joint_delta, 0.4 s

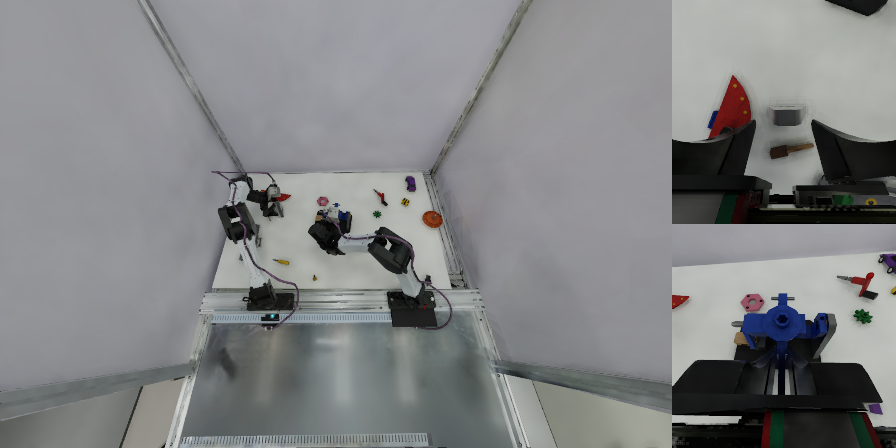R joints 59 119 72 7 63 36, 361 27 88, 94 -16 -29, -16 -99 0, 16. L joints 15 141 121 -73 45 96, 478 337 51, 16 -69 -71, -98 -20 -3, 86. Camera -146 2 970, 49 1 -87, -1 -100 -2

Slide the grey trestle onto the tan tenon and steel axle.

R500500500500500500484 L485508470552497464501
